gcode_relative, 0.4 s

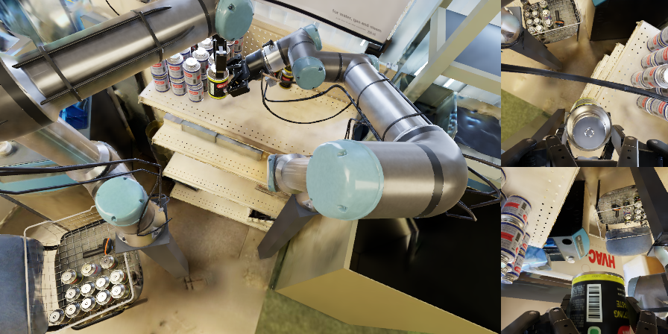R 311 5 281, 7 84 -53, -100 9 0, 66. L 311 2 349, 0 1 -100, 100 -9 0, 60. Camera -298 107 876, 45 -20 -87, -22 -97 11

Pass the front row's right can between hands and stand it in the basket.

T1 G91 G1 X0.0 Y0.0 Z0.0 A0.0 B0.0 C0.0 S42.1
T2 G91 G1 X-0.4 Y0.3 Z0.4 A0.1 B0.1 C-0.1 S47.7
